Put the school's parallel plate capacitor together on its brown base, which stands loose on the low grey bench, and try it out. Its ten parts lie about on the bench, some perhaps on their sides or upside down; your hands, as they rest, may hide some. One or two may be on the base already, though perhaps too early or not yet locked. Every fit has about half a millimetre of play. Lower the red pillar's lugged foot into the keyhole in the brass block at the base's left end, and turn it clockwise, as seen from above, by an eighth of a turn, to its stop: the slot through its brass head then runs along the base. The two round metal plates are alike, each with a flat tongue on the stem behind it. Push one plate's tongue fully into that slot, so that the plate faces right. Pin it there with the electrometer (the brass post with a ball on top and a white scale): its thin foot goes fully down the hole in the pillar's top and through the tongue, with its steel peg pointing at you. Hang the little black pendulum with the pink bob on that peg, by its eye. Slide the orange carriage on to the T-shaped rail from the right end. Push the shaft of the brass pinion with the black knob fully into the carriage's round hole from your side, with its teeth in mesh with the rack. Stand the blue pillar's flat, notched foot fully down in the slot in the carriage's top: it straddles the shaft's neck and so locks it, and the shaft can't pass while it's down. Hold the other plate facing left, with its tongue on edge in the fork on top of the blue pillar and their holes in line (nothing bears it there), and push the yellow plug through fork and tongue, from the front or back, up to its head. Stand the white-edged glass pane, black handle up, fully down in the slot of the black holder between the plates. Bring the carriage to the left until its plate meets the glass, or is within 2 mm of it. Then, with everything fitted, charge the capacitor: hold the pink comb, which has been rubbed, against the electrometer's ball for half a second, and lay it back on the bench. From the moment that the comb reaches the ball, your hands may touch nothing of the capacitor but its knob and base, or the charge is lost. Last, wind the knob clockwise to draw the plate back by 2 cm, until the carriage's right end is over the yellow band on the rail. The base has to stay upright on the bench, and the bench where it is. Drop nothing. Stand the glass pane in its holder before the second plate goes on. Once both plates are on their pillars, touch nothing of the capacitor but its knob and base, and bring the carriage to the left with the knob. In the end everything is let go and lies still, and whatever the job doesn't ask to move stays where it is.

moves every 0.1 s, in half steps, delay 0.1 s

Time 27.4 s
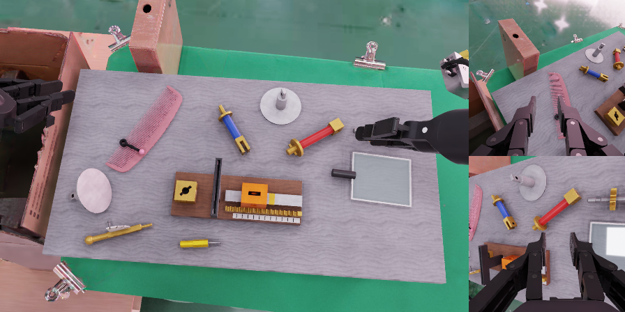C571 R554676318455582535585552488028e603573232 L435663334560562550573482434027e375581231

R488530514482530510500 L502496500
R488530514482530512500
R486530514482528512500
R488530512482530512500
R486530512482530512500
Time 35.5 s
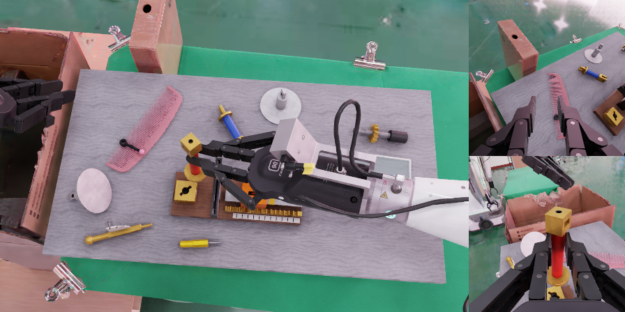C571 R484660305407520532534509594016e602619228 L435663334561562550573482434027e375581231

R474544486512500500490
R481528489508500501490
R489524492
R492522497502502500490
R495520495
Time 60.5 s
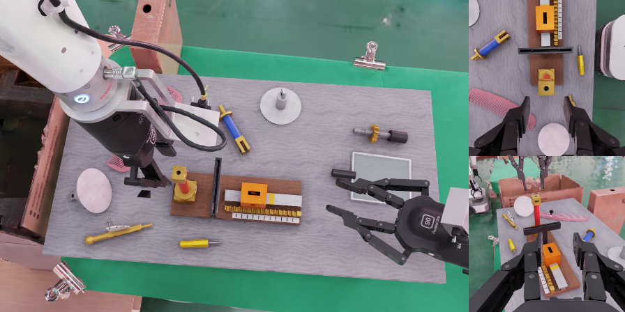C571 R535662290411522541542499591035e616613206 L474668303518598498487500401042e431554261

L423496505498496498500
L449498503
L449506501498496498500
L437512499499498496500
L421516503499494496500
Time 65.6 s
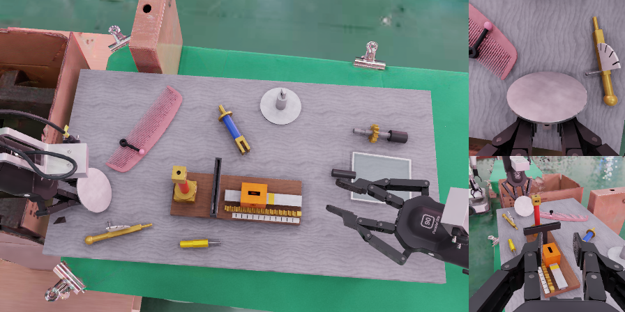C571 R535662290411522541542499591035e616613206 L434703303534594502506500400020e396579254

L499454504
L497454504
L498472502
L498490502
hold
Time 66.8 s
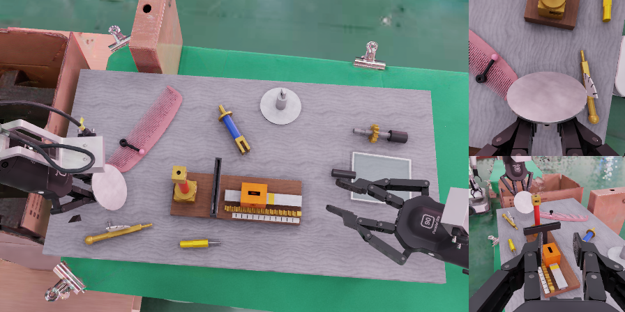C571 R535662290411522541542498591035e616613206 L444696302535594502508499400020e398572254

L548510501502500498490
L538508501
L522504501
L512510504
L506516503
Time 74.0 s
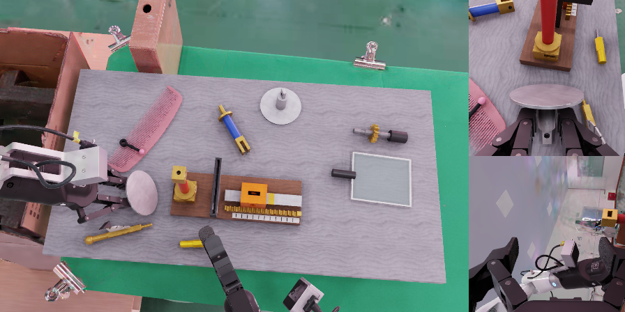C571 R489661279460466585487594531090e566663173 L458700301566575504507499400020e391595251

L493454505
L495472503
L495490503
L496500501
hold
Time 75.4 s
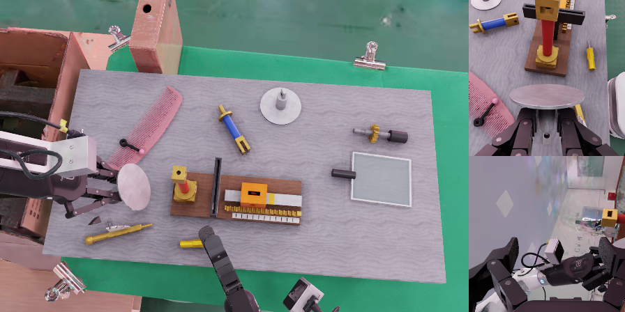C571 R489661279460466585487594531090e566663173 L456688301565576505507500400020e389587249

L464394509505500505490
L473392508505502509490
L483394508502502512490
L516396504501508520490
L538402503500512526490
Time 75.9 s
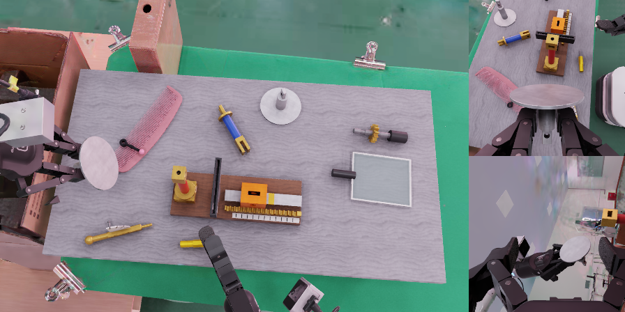C571 R489661279460466585487594531090e566663173 L449662303558581506508501400020e391570247

L561428500502516527490
L565458499500514526490
L557474498499512524490
L563490499499510522490
L569506496501510522490
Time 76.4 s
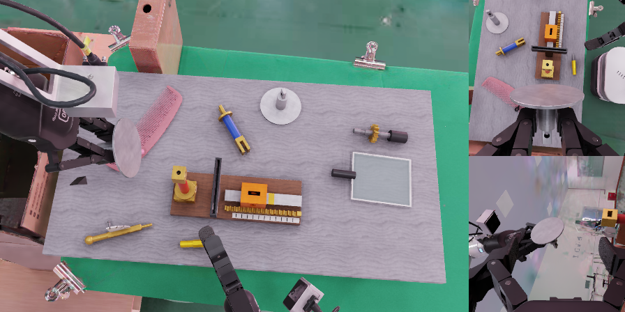C571 R489661279460466585487594531090e566663173 L463649302539592500498501400020e411553253

L571510496501510520490
L565520497502508516490
L563536497500506514490
L559542494500506512490e577498511
L555548496501506510490e565502509
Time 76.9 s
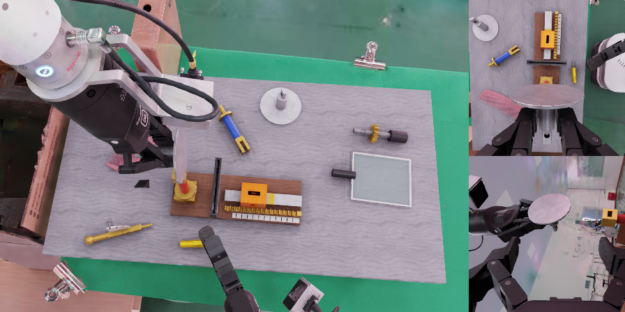C571 R489661279460466585487594531090e566663173 L479654302525597499492501400020e431549257

L553552495501504506490
L549558493499504504490
L543558494499502504490
L537554495
L531546494499502504490
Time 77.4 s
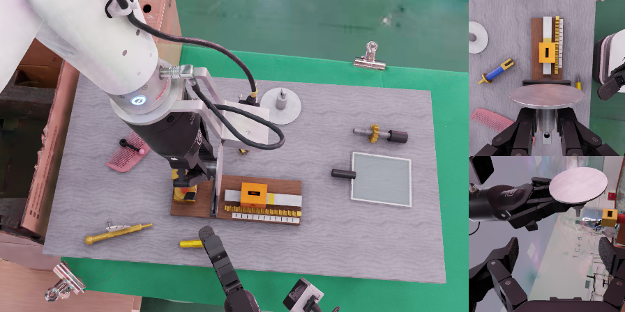C571 R489661279460466585487594531090e566663173 L491667301520598499490501400020e443552260

L525538497
L518526499
L504524501
L498524502
L496522499
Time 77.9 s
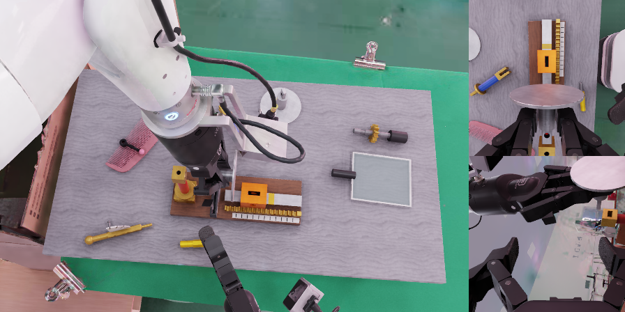C571 R489661279460466585487594531090e566663173 L496674300518598499489500401020e448555262

L498518500
L498518500
L496518499500500502490
L498512500
L496506499
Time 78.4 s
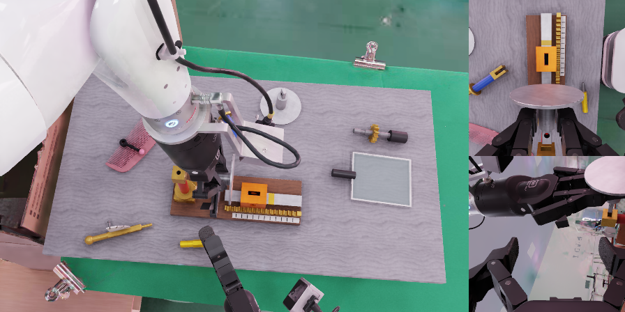C571 R489661279460466585487594531090e566663173 L495678300518598498489500401020e447557263

L494502503
L494502501
hold
hold
hold
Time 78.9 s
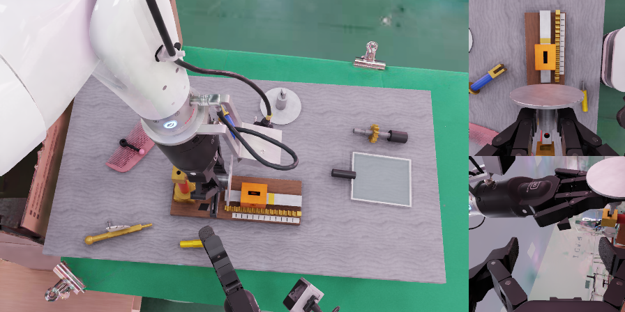C571 R489661279460466585487594531090e566663173 L494678300517598498489500401020e447557263

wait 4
L496500501
L492500503
L492500503
L494500501
hold
L496500499
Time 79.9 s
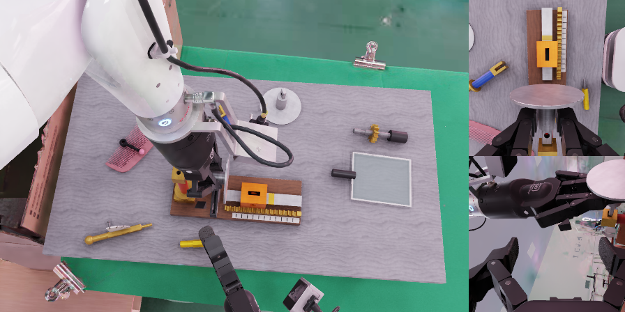C571 R489661279460466585487594531090e566663173 L493678301518598499490500401020e446557263

hold
L496500499
L496500499
L496500499
L496500499
L496500499
L496500499
L494500499
L494500499
L494500499
L494500499
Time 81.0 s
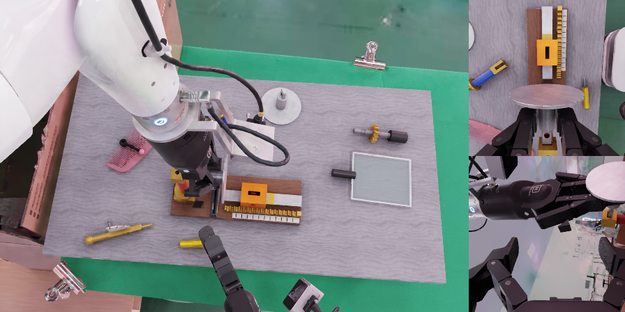C571 R489661279460466585487594531090e566663173 L492678301518598498489500401020e445557263

L494500499
L494500499
L494502501
hold
L504500499
L504500499
L504500501
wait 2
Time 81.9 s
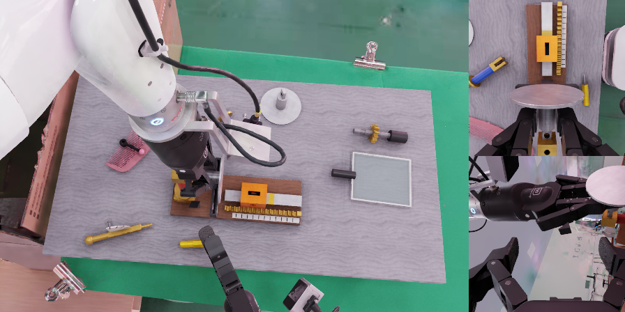C571 R489661279460466585487594531090e566663173 L491678301517599498490500401020e445557263

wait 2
L498500500
L494500501
L490500501
L486500502
L482500501
L479500503
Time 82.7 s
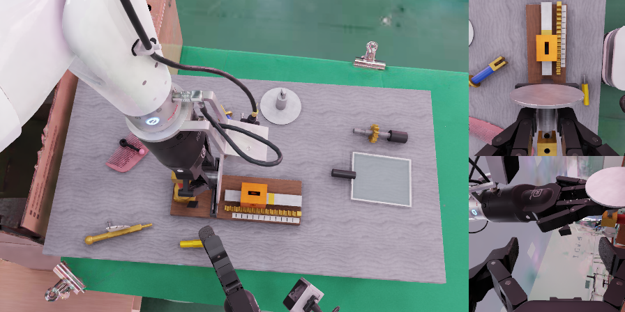C571 R489661279460466585487594531090e566663173 L490678301518598498489500401020e443557263

L479500503
L479500503
L483500504
L488500502
L490500503
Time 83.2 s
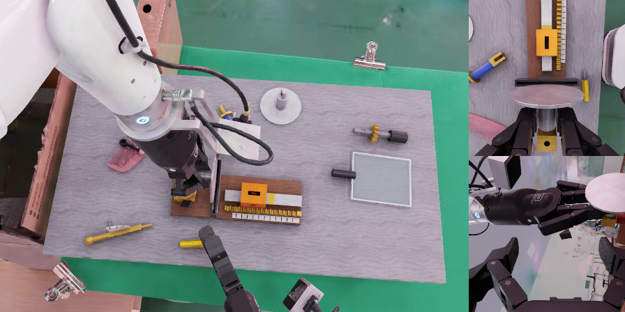C571 R489661279460466585487594531090e566663173 L488678301518598498489500401020e442557263

L490500503
L490500503
L492500503
L494500501
L496500501
hold
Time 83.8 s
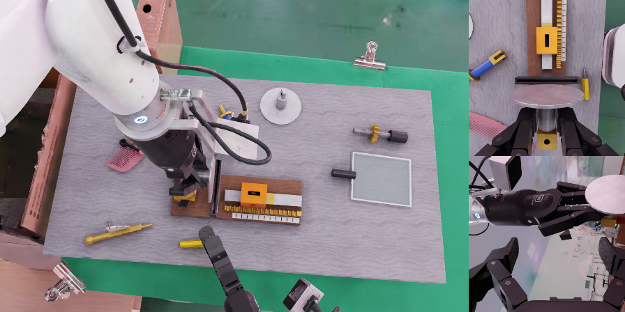C571 R489661279460466585487594531090e566663173 L487678302518598498489500401020e441557263

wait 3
L498500500500500500521
L498500500500500500521
L500500500500500500518
L510498497498500498505
L510498497
L509500495
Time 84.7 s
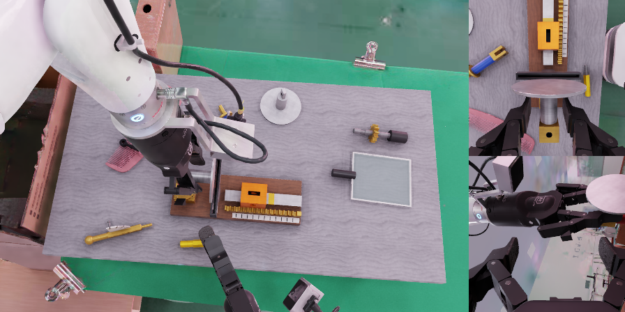C571 R489661279460466585487594531090e566663173 L486678302517599498490500401040e441557263

L505500497
hold
hold
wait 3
L500500500500500500460
L500500500500500500460
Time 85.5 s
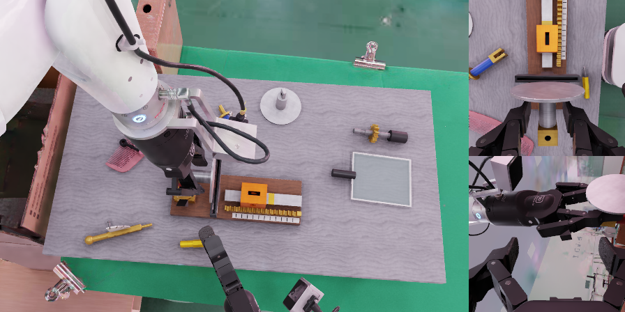C571 R489661279460466585487594531090e566663173 L486678302517598498490500401034e441557263

L500500500500500500473
L500500500500500500482
L500500500500500500482
L500500500500500500482
L496500501
L490500501
L492500501
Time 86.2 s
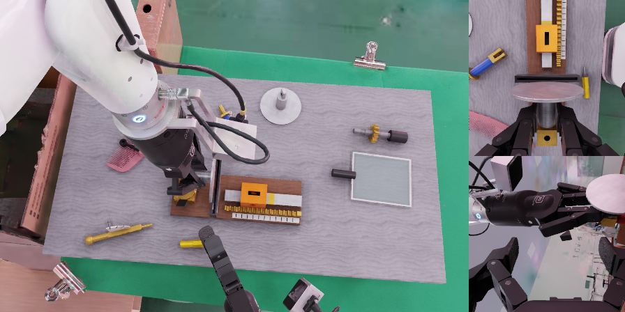C571 R489661279460466585487594531090e566663173 L486678302518598498489500401020e441557263

L492500501
L494500501
L494500501
L494500501
L494500501
L494500501
L494500501
L494500501
L496500501
L496502501
L496502501
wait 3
L498500502500500500521
L498500500500500500522
L502500500500500500518
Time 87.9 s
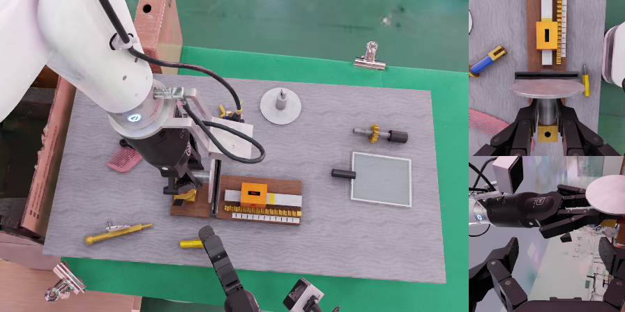C571 R489661279460466585487594531090e566663173 L484678302517599498489500401029e441557263

L515498496500502498505
L512498498
L508498497
L506498501
L504498501
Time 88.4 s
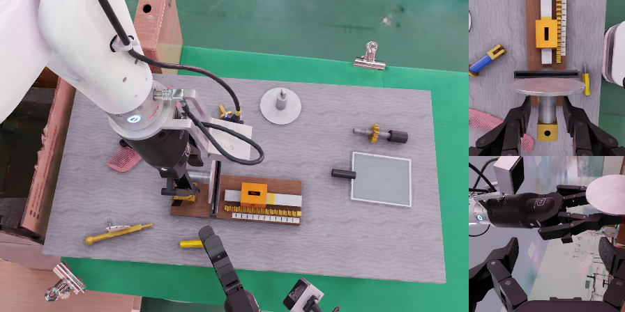C571 R489661279460466585487594531090e567663173 L485678302517599498489500401040e441557263

hold
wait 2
R528494502498496500500 L498484500
R558490504496492497500 L494470499
R568494507495492493500 L494464503
R565496513495486491500 L484460498501496496500
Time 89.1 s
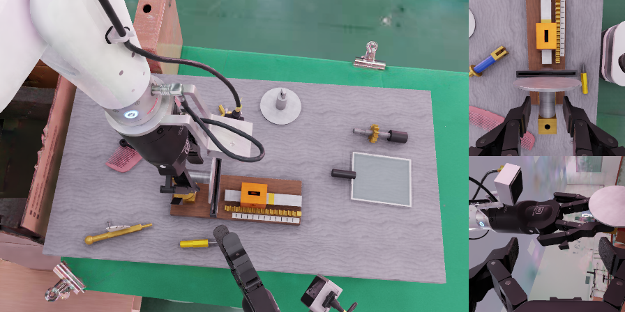C571 R496659279457468584486595529090e576659174 L485674302517598498488500401040e440555262

R566498517493480491500 L477456495499494494500
R556500518495484491500 L476464499499496496500
R532504515495484489500 L461490489499492490490
R520506515493482489500 L445508476501486482490
R522504517493482489500 L430510480501482480493
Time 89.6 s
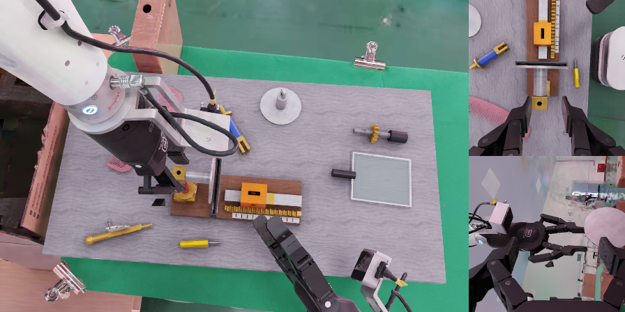C571 R509659283442476578488597521090e597647181 L478668299524597498493500400035e429551258

R516508516491482489500 L433516485501482480500
R512508516492482487500 L434526481501484480500
R512508516492482487500 L434530481501484480500
R510510518490482486500 L436532481499484480500
R509514519490484484500 L438536479497484479500
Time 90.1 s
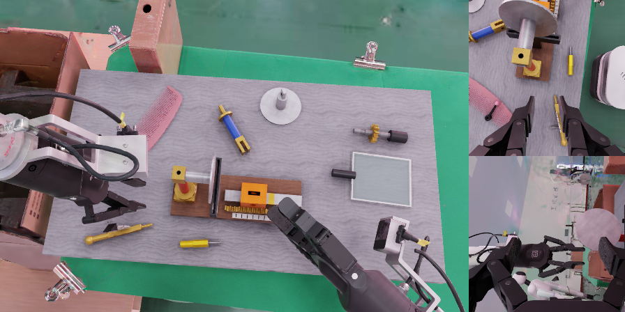C571 R512660288428488569494599512090e609633190 L463674293540591503505501400031e399556247

R509512519490484484500 L437542473497484479500
R503512521490484486500 L439544473499484482500
R501516524490486484500 L441548474498484484500
R499518524490486484500 L443548476498484486500
R488520525492484485500 L447552476498484486500
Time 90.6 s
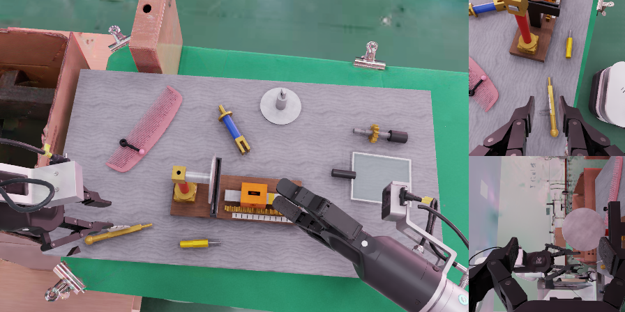C571 R513662293419503558504600501090e614622199 L448684288554584508516499401031e380571235

R478522525492482487500 L451554477498486486500
R473520520491484489500 L455552477496488487500
R480512513497490492500 L471536480495490491500
R476512511499494494500 L490518486496494497500
R474514511497494495500 L497506494
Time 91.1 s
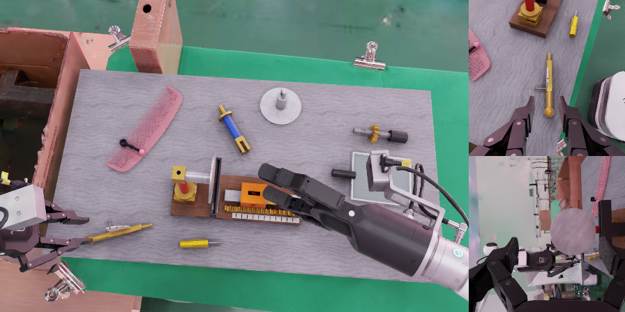C571 R508666298413514547513599495090e612618210 L439694284561578513525496403031e373582227

R472512510496494497500 L496502497
R479510509 L496502497
R483510506498498498500 L496502497
R487508504 L496504497
R487506506500498498500 L498502498
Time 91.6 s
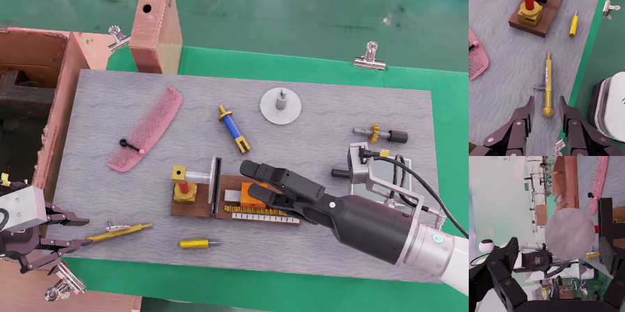C571 R502669299412517544515599493090e610619215 L439694284561578513525496403031e373582227

R487506504500496498500e493494519
R489506507e493492519
R489502507498498498500
R495502503
hold
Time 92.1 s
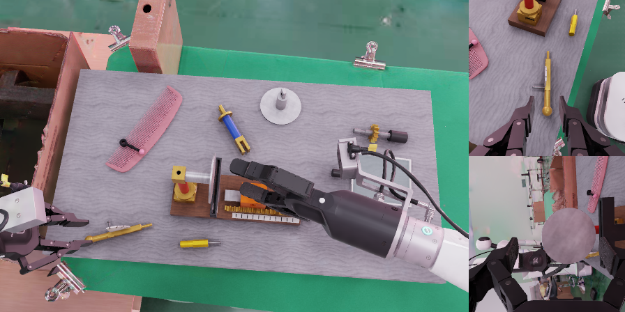C571 R499670300411518541517598493090e608618219 L438694284561578513525496403031e373582226

hold
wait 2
L510518501504502501500
L520538505508502501500
L524544501506500499500
L522540501506500499500
